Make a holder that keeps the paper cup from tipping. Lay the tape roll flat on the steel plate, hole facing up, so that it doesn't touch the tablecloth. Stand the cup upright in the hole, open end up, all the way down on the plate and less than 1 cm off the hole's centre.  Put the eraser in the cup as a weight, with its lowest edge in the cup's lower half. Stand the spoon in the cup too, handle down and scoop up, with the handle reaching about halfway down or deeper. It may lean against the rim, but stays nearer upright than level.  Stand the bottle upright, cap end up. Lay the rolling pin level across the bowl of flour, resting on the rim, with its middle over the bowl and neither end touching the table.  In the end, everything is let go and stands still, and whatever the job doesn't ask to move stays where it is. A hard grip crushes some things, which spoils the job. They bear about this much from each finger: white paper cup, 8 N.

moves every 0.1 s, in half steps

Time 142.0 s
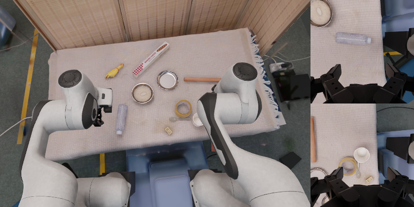C571 R562711316501600499502499400085e564625199 L436714311501600498503498400085e440625196

R490524515500506500460
R481548531502512500460
R463590555500522500460
R448626569498530500468
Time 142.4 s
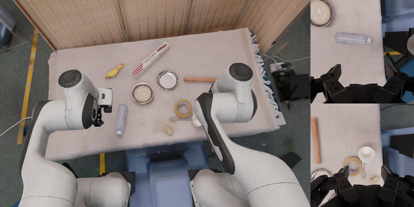C571 R559716321502600502496502400058e563624204 L436714311501600498503498400085e440625196

R438652581496536499477
R435664587494540501486
R437666591494540501500
R438664593493540503500
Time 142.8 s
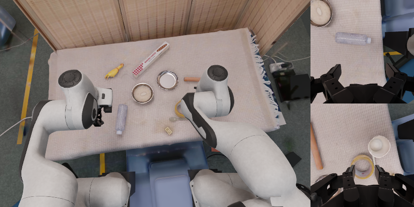C571 R550738332502600502479503402039e561619227 L436714311501600498503498400085e440625196

R445658592493538503500
R451656591494536501500
R466638574494526501500
R477620555496520501500
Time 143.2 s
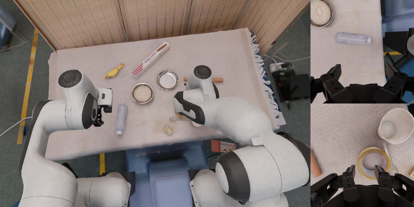C571 R543758342501600501464501407039e560620253 L436714311501600498503498400085e440625196

R488580537496512499500
R496546524498508500500
R499520516
R502506512
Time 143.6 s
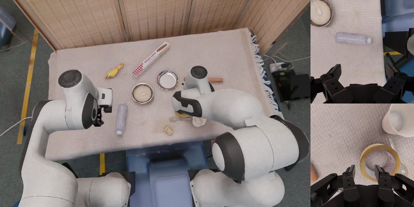C571 R541765345501600499460500408039e560623263 L436714311501600498503498400085e440625196

R503504509
R503506505
R504506503
R504506503
R504506503
R504506503
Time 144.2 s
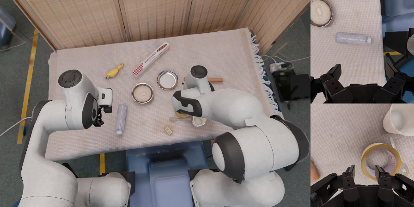C571 R541765346501600500460500408039e560623263 L436714311501600498503498400085e440625196

R504508503
R504508503
R502506502
R500506502
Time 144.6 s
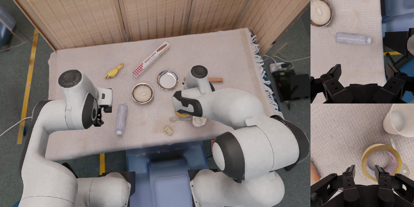C571 R542765346501600500460500409039e560623263 L436714311501600498503498400085e440625196

R498506502
R498506502
R498506502
R498506502
R500506502
R500506502
R500504502
hold
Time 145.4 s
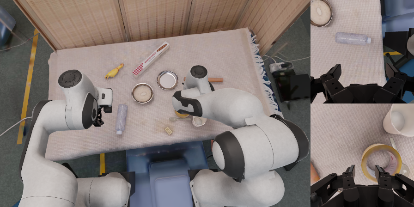C571 R542766346501600499459500409039e560624264 L436714311501600498503498400085e440625196

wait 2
R499526504
R501550508
R501568508
R501578508
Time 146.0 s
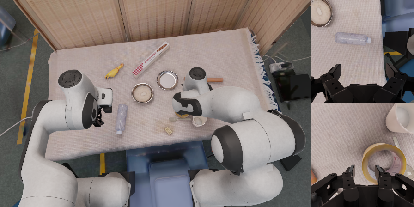C571 R541770347501600500460501408039e560625268 L436714311501600498503498400085e440625196

R503568509
R505552509
R505530509500500498460
R503512507500500498460
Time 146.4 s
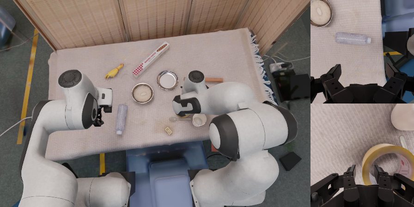C571 R541780347501600499460499409032e560630276 L436714311501600498503498400085e440625196

R503502505500500498464
R503498505500500498473
R504498503500500498482
R504498501500500498486
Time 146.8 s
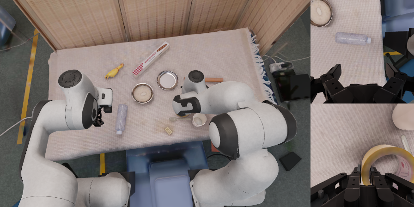C571 R541780347501600499459499409014e560630277 L436714311501600498503498400085e440625196

R504498501500500498486
R504498501500500498486
hold
hold
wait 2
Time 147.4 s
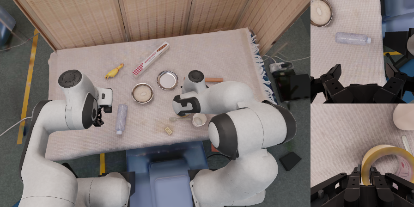C571 R541780348501600499459500409014e560630277 L436714311501600498503498400085e440625196

R499468506500502500490
R496440512500506500490
R479422553500530500490
R461412591498552500490
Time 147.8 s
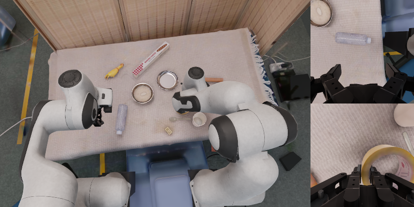C571 R541775352502600500453501412014e559629275 L436714311501600498503498400085e440625196

R441428628498572502490
R429452651498584502490
R428486659495588503490
R430516661495588503490
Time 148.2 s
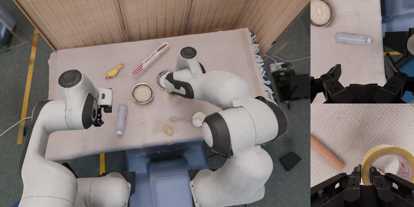C571 R532765373502600502421503438014e556633280 L436714311501600498503498400085e440625196

R442542633493570503490
R455556606493554503490
R470544564493534505490
R482526536493518505490
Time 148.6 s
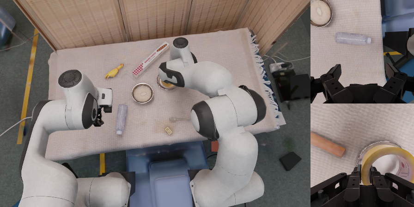C571 R526772387502600500408502461014e551643292 L436714311501600498503498400085e440625196

R489504517495510503490
R491490507495506503490
R489486502495504503490
R490486498495502503490
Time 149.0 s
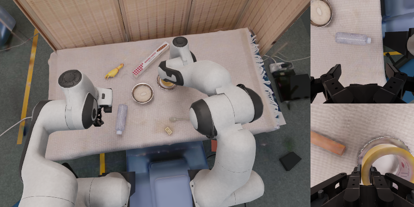C571 R526773389502600500407502463014e550645293 L436714311501600498503498400085e440625196

R490488498495502503490
R490490496495502503490
R492490497495502503490
R492492497495502503490
R492492497495502503490
R492492497495502503490
R490492496495502503490
R490490496495502503490
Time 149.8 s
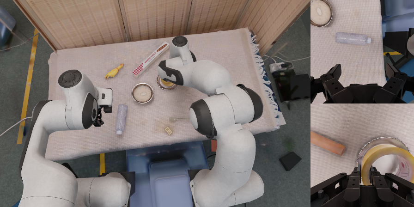C571 R526773389502600499407502463014e550645293 L436714311501600498503498400085e440625196

R492492499
R494492499
R494494499
R494494497
R494494497
R494494497
R494494497
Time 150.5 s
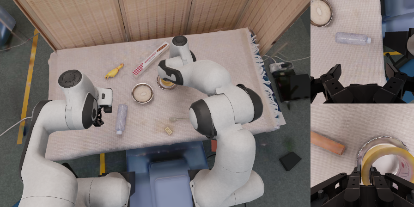C571 R526772389502600499407502463014e550645293 L436714311501600498503498400085e440625196

R494494497
R494494499
R496496499
hold
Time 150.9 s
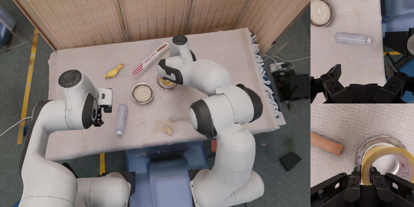C571 R525772389501600498407501464014e550646294 L436714311501600498503498400085e440625196

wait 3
R499520504
R496542510
R496550510
R496552512
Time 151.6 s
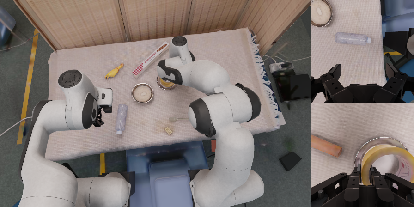C571 R525776388502600496407500464014e550647295 L436714311501600498503498400085e440625196

R496538514
R498522514506498503490
R498510514506498503518
R498504512506498503518
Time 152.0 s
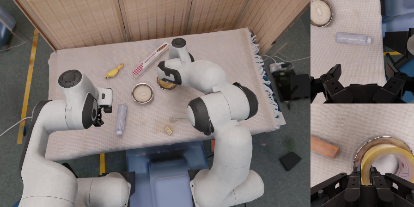C571 R525779389501600496406500465019e549649297 L436714311501600498503498400085e440625196

R498504512506498501518
R500504510506498501509
R501506508
R501508506
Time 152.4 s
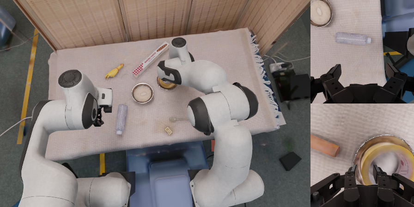C571 R524778389501600497406500465032e549649297 L436714311501600498503498400085e440625196

R501508506
R501508506
R502508502
R500508502
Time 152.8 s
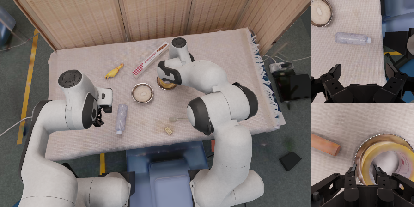C571 R524778390501600498406500465032e549649296 L436714311501600498503498400085e440625196

R500508500
R500480500
R502450500
R518434464502502500540
R536424425500506500540
R557432371498510500540
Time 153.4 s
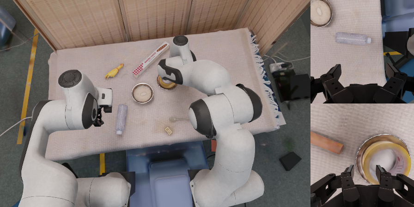C571 R526771388501600499406500466048e550644292 L436714311501600498503498400085e440625196

R571442333498512500540
R579450310500516500532
R581456300502518500524
R581456296502520500515
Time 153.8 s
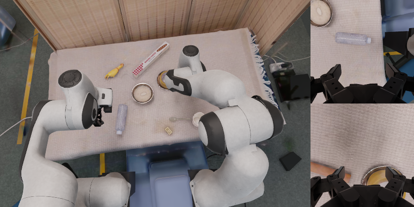C571 R536765366501600497404500472082e555631277 L436714311501600498503498400085e440625196

R581456296504520501506
R581456300504520501500
R580456302506520501500
R577464308506520501500
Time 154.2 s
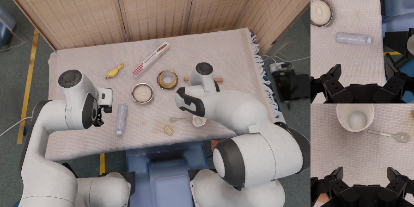C571 R548760341501600496402500480085e560621256 L436714311501600498503498400085e440625196

R574474315506520501500
R561498350506516499500
R547518384506512499500
R530520426507508497500
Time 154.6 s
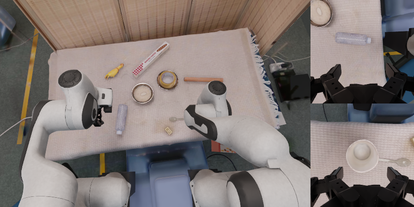C571 R555759322499600496401498487085e564618239 L436714311501600498503498400085e440625196

R519516456507504497500
R514508478505504497500
R512504488505502497500
R512502490505502497500
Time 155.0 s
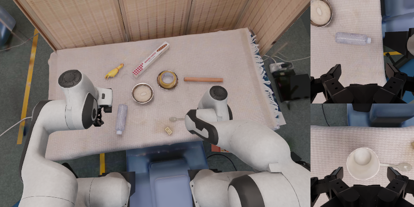C571 R556761319499600497401498488085e565618236 L436714311501600498503498400085e440625196

R512502490
R512502488
R512504488
R512504488
R512504488
R510504487
R510504487
R510502487
R510500489
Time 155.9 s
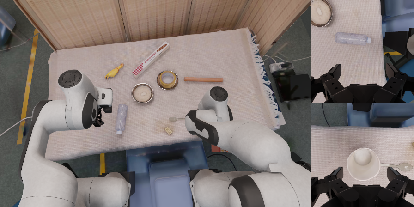C571 R556761318499600497401498488085e565618236 L436714311501600498503498400085e440625196

R509500491
R509500491
R508502491
R508502491
R508502491
R508502491
R508502491
R508500491
R503500494
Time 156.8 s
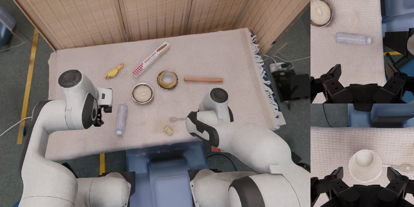C571 R557761317500600498401500489085e565618235 L436714311501600498503498400085e440625196

hold
hold
hold
hold
